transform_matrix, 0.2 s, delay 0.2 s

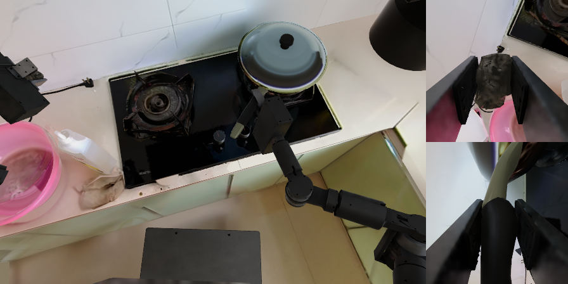R 572 -179 180, 94 31 -15, -19 9 -98, 24. L 506 364 354, 64 13 -76, -56 -59 -58, 25. Camera 159 -76 832, 37 3 -93, 3 -100 -2
right matrix: 0.293 -0.189 0.937 0.572 -0.946 0.086 0.313 -0.179 -0.140 -0.978 -0.153 0.180; gripper: 0.024
left matrix: 0.521 -0.563 0.642 0.506 -0.799 -0.587 0.133 0.364 0.301 -0.582 -0.755 0.354; gripper: 0.025

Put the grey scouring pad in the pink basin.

right matrix: 0.294 -0.189 0.937 0.572 -0.946 0.086 0.314 -0.179 -0.140 -0.978 -0.154 0.180; gripper: 0.000
left matrix: 0.517 -0.586 0.624 0.504 -0.812 -0.565 0.142 0.372 0.270 -0.581 -0.768 0.345; gripper: 0.000
